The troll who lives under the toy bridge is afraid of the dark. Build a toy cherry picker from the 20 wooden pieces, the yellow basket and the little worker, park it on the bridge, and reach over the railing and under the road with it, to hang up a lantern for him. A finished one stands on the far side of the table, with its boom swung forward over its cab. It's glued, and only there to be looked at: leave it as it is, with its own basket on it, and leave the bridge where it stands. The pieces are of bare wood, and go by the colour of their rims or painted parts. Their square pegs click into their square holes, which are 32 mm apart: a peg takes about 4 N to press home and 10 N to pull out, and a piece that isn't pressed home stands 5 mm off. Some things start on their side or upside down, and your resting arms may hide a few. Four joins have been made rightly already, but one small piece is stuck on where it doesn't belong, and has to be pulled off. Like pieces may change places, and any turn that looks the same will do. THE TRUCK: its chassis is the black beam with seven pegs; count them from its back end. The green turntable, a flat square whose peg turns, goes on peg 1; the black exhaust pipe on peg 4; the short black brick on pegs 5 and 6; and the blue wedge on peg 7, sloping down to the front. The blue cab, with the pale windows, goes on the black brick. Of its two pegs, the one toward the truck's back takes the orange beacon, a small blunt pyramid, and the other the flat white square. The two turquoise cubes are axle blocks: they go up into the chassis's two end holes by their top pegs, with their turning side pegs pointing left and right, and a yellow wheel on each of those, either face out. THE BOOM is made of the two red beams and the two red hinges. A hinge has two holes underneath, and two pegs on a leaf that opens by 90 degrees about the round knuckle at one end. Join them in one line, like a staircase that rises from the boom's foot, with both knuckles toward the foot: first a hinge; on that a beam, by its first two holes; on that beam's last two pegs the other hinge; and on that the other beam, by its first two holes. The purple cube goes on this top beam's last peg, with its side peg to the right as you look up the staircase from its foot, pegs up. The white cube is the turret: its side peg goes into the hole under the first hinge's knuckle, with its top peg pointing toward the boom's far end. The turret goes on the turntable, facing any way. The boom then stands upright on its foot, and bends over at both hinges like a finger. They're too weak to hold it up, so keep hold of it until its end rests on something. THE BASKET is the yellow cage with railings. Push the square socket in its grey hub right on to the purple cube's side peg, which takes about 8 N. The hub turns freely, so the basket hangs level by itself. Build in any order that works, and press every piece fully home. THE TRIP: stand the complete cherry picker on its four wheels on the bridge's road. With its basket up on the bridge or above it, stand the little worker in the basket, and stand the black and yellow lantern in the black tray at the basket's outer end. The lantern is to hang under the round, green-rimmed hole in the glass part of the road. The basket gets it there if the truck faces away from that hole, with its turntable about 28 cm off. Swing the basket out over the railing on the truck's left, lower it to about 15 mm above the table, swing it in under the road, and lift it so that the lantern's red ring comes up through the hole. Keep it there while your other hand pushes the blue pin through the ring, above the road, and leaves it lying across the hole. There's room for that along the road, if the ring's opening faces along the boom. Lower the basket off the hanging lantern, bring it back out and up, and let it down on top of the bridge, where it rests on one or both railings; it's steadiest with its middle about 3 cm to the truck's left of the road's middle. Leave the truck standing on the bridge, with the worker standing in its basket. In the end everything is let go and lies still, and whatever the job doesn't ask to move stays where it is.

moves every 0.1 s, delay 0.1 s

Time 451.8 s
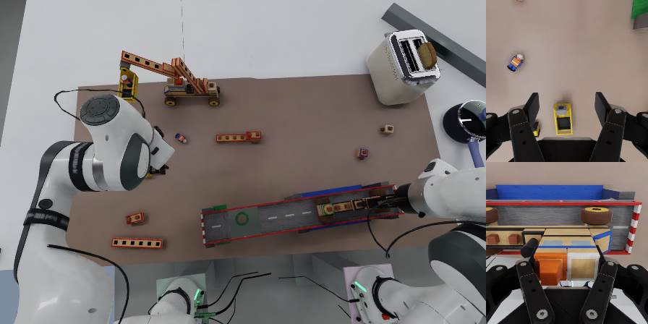C577 R604669259500600501599500514064e659602151 L438678294500600500511500401068e438598174

R503506498
R503506498
R503505498
R502503498
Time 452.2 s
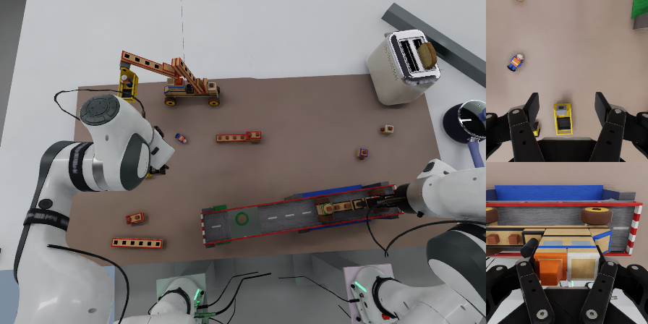C577 R604670259500600501599500514064e658602151 L438678294500600500511500401068e438598174

R501500498
R501500497
R501500497
R501500497
R501500497
R501500498
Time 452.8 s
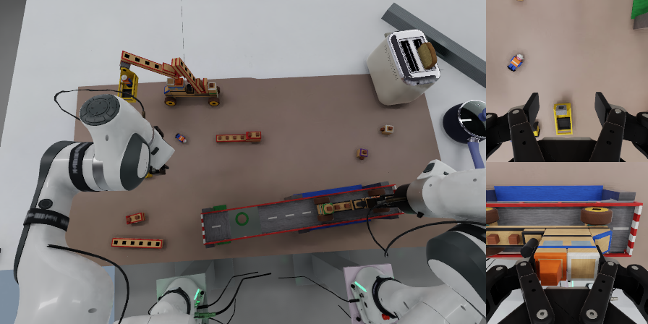C577 R605671259500600501599500514064e659602151 L438678294500600500511500401068e438598174

hold
hold
hold
hold
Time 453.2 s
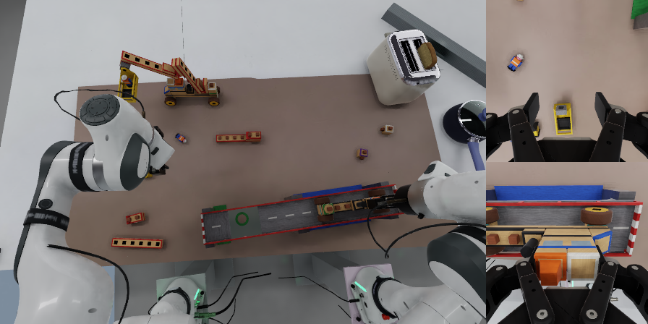C577 R605671259499600502599500514064e659603150 L438678294500600500511500401068e438598174

hold
R500500500499500500515
R500500500499500500515
R500500500499500500515
R500500500499500500512
